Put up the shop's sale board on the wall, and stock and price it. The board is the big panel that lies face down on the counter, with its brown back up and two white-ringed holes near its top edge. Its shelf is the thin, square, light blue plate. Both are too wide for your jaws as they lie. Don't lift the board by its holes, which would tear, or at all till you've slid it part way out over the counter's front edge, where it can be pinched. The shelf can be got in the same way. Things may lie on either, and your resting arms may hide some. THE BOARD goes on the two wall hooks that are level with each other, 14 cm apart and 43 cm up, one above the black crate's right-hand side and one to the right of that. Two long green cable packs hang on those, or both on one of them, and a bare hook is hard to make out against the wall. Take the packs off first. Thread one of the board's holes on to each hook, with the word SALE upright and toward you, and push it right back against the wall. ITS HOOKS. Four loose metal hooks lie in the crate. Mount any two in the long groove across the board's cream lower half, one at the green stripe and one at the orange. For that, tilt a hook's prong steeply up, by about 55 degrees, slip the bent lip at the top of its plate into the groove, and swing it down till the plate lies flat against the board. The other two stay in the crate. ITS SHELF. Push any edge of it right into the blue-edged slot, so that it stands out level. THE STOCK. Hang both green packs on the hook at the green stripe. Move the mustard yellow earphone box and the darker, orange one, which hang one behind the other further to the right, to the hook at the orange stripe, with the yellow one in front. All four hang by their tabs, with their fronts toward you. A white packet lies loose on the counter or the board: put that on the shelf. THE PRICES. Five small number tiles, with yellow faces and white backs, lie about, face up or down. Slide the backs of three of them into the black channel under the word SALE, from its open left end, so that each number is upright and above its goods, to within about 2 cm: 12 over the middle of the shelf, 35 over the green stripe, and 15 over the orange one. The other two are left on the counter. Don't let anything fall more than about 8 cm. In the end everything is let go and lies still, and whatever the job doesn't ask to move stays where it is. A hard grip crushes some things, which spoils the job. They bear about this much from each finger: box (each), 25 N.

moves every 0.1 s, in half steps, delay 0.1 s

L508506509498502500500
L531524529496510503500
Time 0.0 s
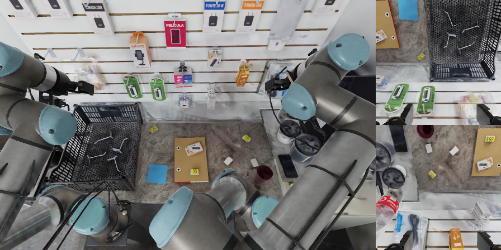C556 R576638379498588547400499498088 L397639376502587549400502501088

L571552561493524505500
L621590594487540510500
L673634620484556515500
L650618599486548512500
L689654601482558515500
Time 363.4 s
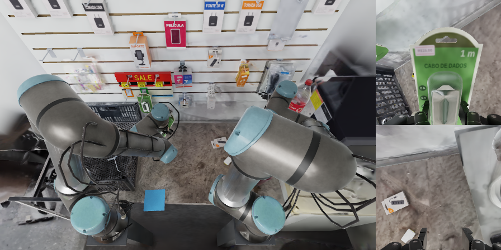C556 R588722393501600509599500483052 L451744403489594531588524459043

L385428476534442460490
L424454482522462474490
L456472489512478484490
L479486493507488493490
L489494498503494495490
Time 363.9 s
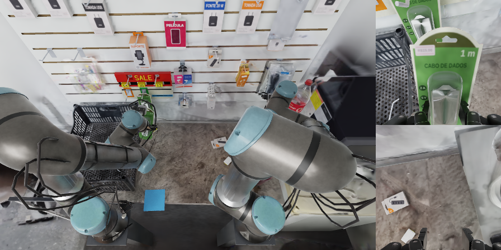C556 R588722393501600509599500483052 L435734400496589545599510489043

L496498499
hold
hold
hold
hold
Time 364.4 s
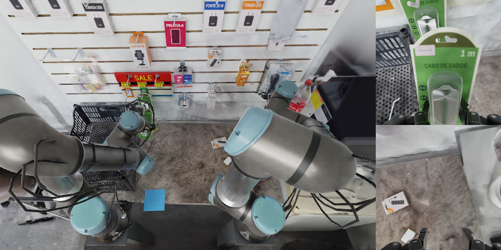C556 R588722393501600509599500483052 L434733400496589546599508491043

hold
L490496504501496496490
L469488511506484487490
L458482515509478480490
L462484514509480482490
L471488511506486487490
L483492505505492493490
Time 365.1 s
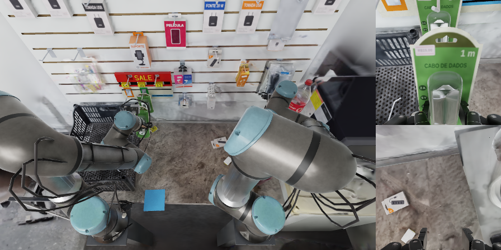C556 R588722393501600509599500483052 L429731402499588548600502499043

L492496503502496498490
L496498501
hold
hold
hold
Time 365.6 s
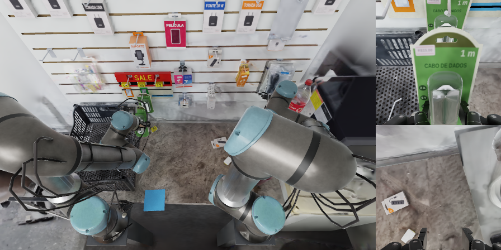C556 R588722393501600509599500483052 L428731402499587549600500501043

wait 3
L502492510
L499486520
L499486520
L498482527
L499478529
L500482524
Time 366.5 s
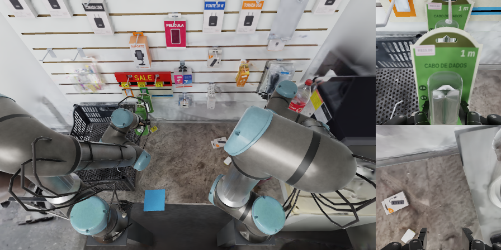C556 R588722393501600509599500483052 L428729404499587549600501501043

L500488526
L500496526
L499500520
L500504514
L502508514
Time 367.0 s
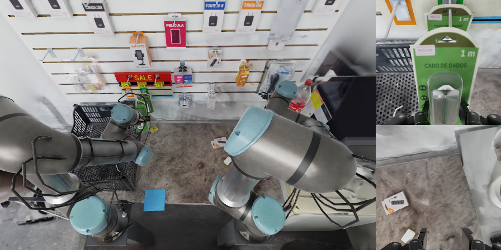C556 R588722393501600509599500483052 L428727408499587549600501501043

L505512515
L506518523506500497490
L507524529510500498490
L507528533516500499490
L506530538520500499490
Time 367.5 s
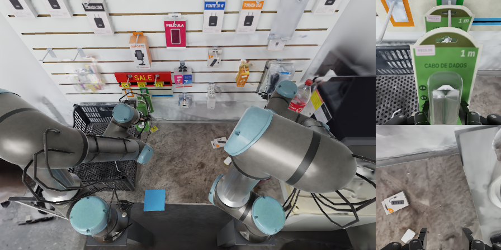C556 R588722393501600509599500483052 L429729411499586551600500501043

L505524530518500499490
L505524530520502501490
L505524530522502500490
L505522534526502500490
L504520538529500501490
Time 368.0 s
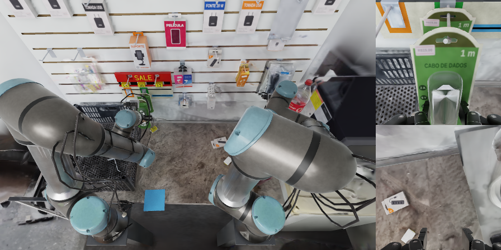C556 R588722393501600509599500483052 L429733416500580559600500501043

L502516540529500501490
L502514540529500501490
L500512540526500500490
L502510536524500500490
L501508534522500500490
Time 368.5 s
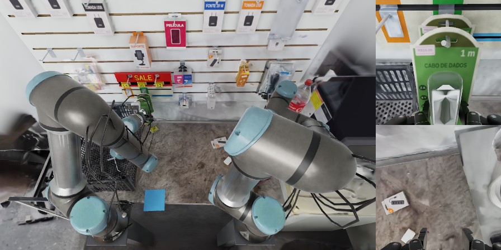C556 R588722393501600509599500483052 L430735422499571570600500501043

L501506532520500501490
L503506528518500499490
L502506526516502499490
L502506524514502500490
L502504522512502500490
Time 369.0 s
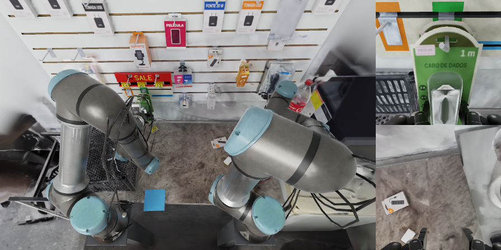C556 R588722393501600509599500483052 L430736427499563577600500501043

L499504518510500500490
L499504516510500500490
L498504514508500501490
L500504514508500501490
L500504512508500501490
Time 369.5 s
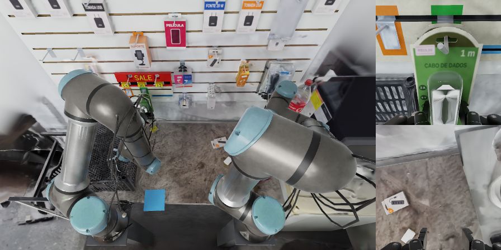C556 R588722393501600509599500483052 L430736430500559581600500501043

L500504512508500501490
L500504510506500501490
L500504510
L500504510506500499490
L499504508
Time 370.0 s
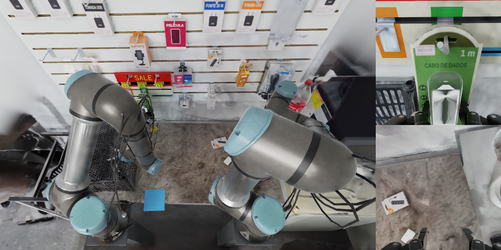C556 R588722393501600509599500483052 L430737431499556583600500501043

L499504508
L499504508506500499490
L499504508
L499502508
L499502508504500501490
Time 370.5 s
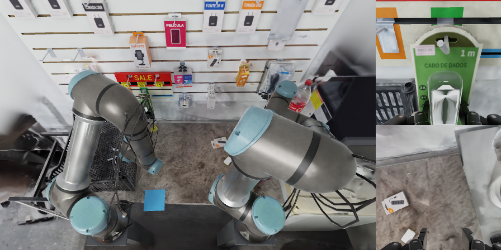C556 R588722393501600509599500483052 L430737433500554584600499501043

L499502508504500501490
L499504508506500501490
L499504506
L499504504
hold
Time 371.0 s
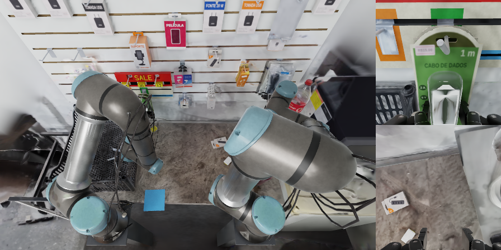C556 R588722393501600509599500483052 L430737434500551586600500501043

hold
hold
hold
hold
hold
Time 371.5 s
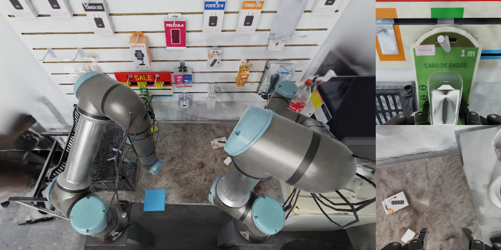C556 R588722393501600509599500483052 L430737434500551586600500501043

hold
L502498500498500500514
L502498500498500500514
L502498500498500500514
L502498500500500500514
L502498500500500500512
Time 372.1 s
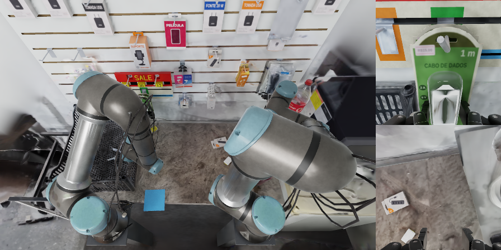C556 R588722393501600509599500483052 L430738434499551586600500501051

hold
hold
hold
hold
hold
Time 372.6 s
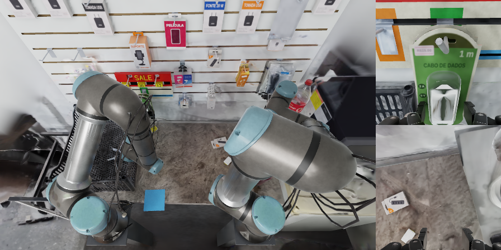C556 R588722393501600509599500483052 L430737434499551586600500501058

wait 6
L499490480
L499470445
L498458427
L500460437
L501470455
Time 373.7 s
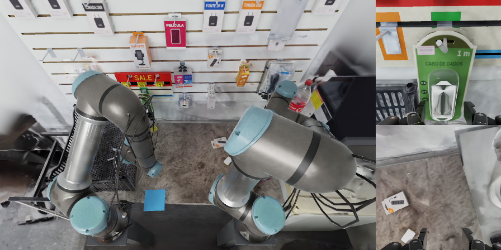C556 R588722393501600509599500483052 L430734428499551586600500501058

L500482476
L500490488
L501494494
L502496498
hold
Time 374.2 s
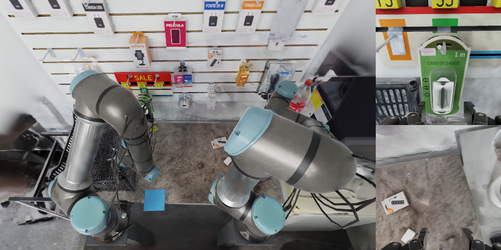C556 R588722393501600509599500483052 L430732425499551586600500501058

hold
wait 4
L506502499
L523510492496506501500
L552522483490510504500
L588536467483518509500
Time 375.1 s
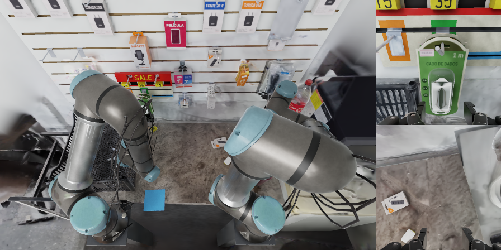C556 R588722393501600509599500483052 L431732425500551586600500500058

L624552450476526514500
L656564426471534519500
L681578402465540524500
L696586373462546528500
L702594344459552535500
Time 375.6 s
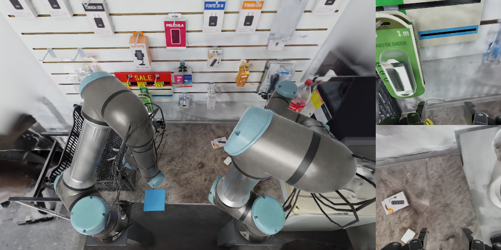C556 R588722393501600509599500483052 L453741415508564577598508483058

L653574372468540529500
L648576348469544533500
L638578328468546540500
L635584294467552548500
L602566329474542541500
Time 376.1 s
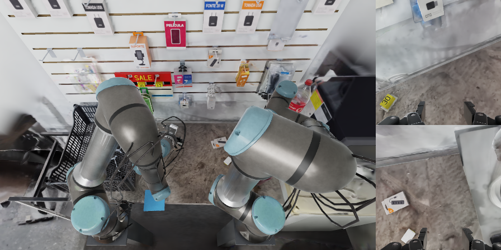C556 R588722393501600509599500483052 L478754392512578561589519458058

L587566312477546546500
L569562300480548552500
L551560279483554559500
L531556268486558565500
L505546270491560568500
